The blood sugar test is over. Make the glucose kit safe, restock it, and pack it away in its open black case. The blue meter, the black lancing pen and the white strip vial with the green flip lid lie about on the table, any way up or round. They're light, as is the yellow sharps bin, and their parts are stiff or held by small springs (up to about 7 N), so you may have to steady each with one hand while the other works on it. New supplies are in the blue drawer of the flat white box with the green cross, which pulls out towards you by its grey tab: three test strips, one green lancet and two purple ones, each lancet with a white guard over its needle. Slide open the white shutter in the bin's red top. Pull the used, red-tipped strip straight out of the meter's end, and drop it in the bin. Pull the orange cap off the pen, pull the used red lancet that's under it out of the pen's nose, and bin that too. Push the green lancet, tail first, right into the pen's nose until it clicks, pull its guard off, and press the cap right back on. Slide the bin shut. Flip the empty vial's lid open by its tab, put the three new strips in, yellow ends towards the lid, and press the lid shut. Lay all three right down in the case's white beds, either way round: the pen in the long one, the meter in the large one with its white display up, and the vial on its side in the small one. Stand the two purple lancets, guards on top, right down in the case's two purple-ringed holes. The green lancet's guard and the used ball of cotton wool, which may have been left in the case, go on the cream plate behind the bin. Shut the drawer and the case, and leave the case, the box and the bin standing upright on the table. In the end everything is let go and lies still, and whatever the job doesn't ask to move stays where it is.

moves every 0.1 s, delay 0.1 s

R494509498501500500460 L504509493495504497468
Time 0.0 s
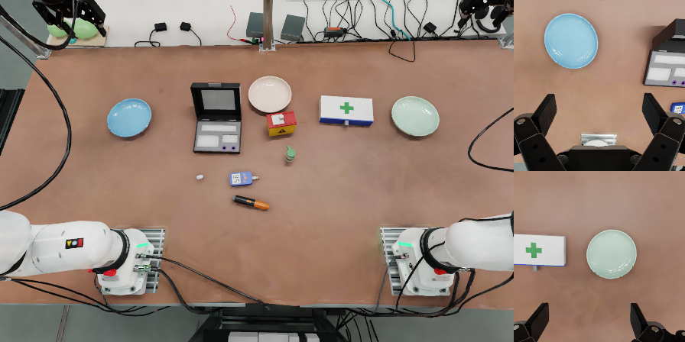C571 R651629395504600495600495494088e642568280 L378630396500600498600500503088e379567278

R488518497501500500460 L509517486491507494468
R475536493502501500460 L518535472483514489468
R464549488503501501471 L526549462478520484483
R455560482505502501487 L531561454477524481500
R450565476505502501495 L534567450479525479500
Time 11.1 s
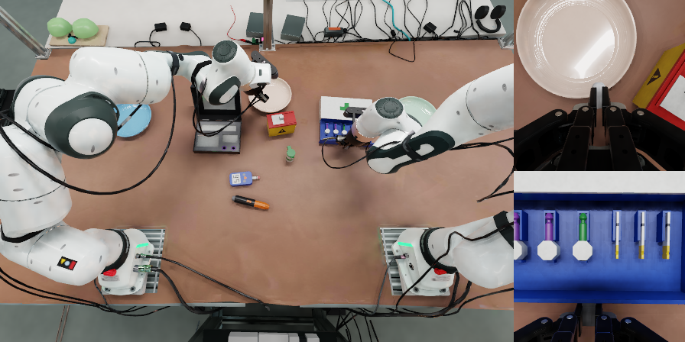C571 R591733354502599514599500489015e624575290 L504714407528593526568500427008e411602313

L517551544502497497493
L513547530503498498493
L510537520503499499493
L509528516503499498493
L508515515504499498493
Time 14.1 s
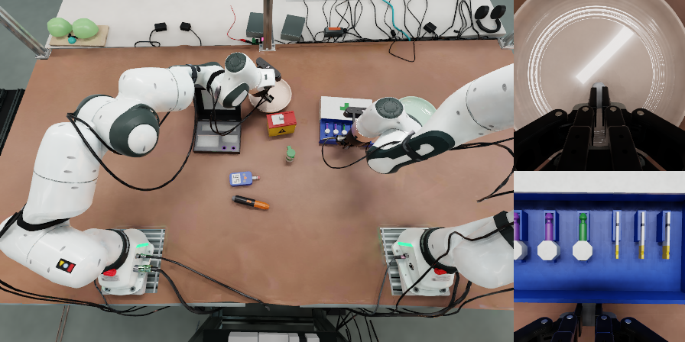C571 R591733354502599514599500489015e624575290 L508732416529591528570500429008e416623320

L498498499
hold
hold
hold
hold
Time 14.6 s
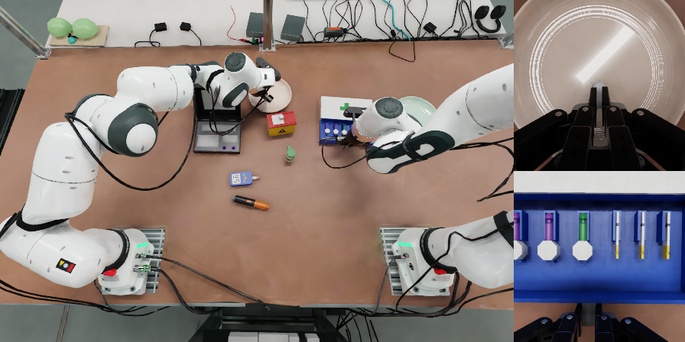C571 R591733354502599514599500489015e623575290 L508731416529592528570500429008e416622320

hold
hold
L501501501500500500531
L501501501500500500531
L501501501500500500531
L501500501501500500520
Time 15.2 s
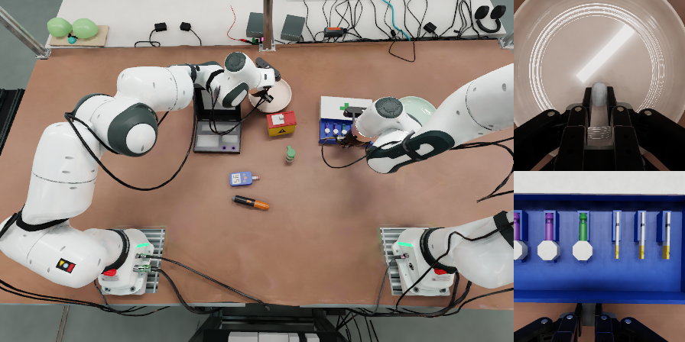C571 R591733354502599514599500489015e623575290 L508731416528592528570500429034e416622320

L501500501501500500508
hold
hold
hold
hold
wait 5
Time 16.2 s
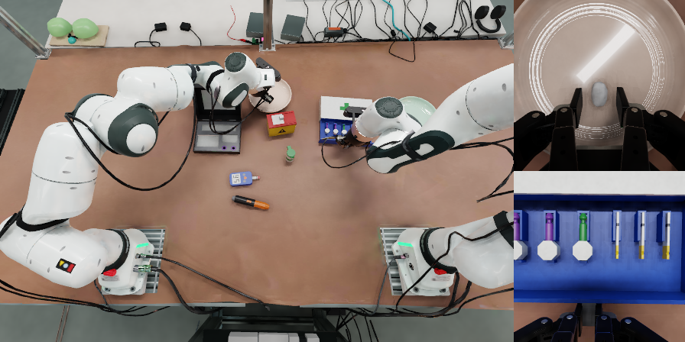C571 R591733354502599514599500489015e623575290 L508731416528592528570500429039e416622320

hold
hold
R500501500499500500518 L500488500
R500501500499500500518 L500475500
R500501500499500500518 L500452495496493496540
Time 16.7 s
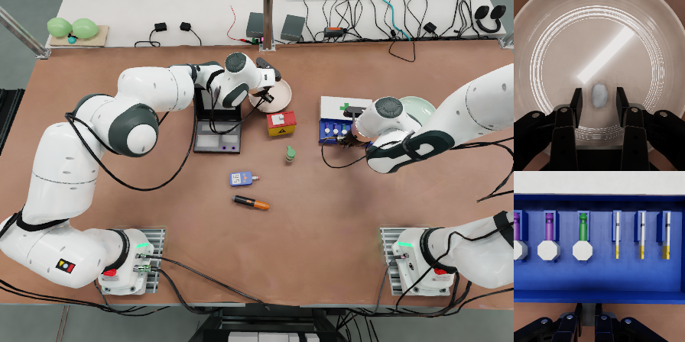C571 R591733355502599514599500489029e623575290 L508728417529591530570501429039e416618319

R500501499499500500510 L498434489493486493540
R502502497 L495429477486475487540
R502502497 L491432467481467484537
R502491496 L488442461477462482525
R501480495 L487451458476461481514
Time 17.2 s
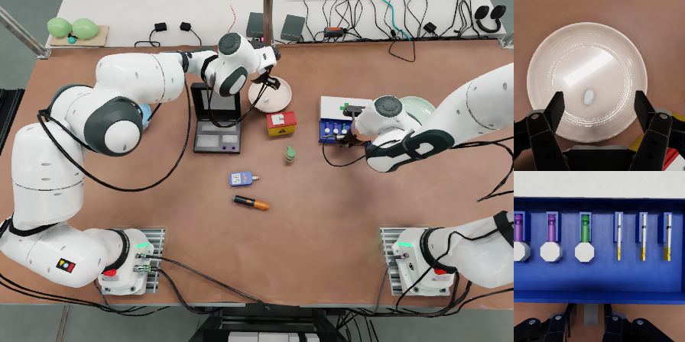C571 R591732355502599514599500490033e624573288 L510703413536589529589478459087e412604313

R492460497499500500510 L489461458475461481500
R484441500500499500510 L490467460475460480500
R466431507499496500510 L492475462474460480500
R452429513499494500500 L493480463474460480500
R440437518497493500500 L494487464473461480500
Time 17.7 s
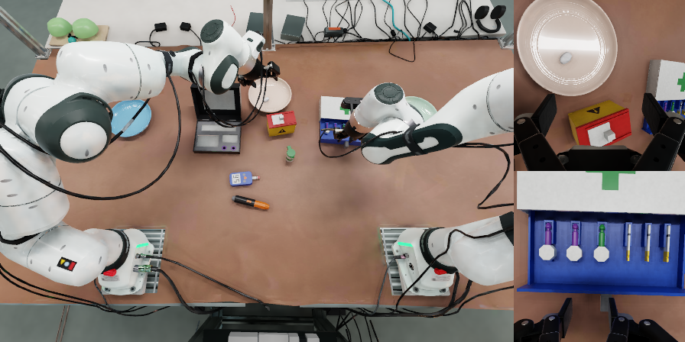C571 R580714358502599512600499494043e626570282 L507691402544587523586452517088e408591306

R432447523496493500500 L495491465473461481500
R426460526495492501500 L495498465472462481500
R421471529495492501500 L495503466472462482500
R417486532494491501500 L496511466471462482500
R413499534493491501500 L496517467470462483500
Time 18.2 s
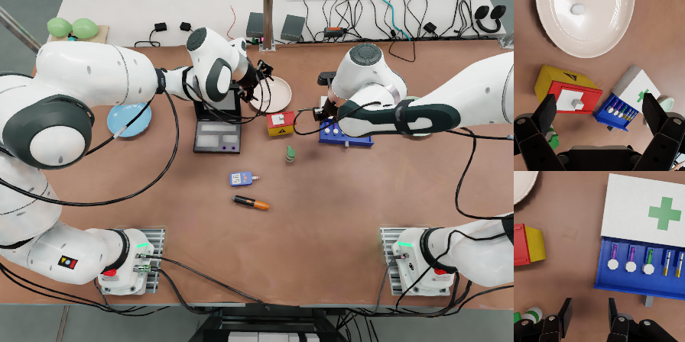C571 R558697366502600509600498504043e622572282 L506692393552583519556450566088e405586302

R415511534493492501500 L496524467469463483500
R419519534493492501500 L497529468469463484500
R430522530494493501500 L498534470469465484500
R440522527495494500500 L500539473469466485500e485518525
R455518521497496500500 L503538478473471486500
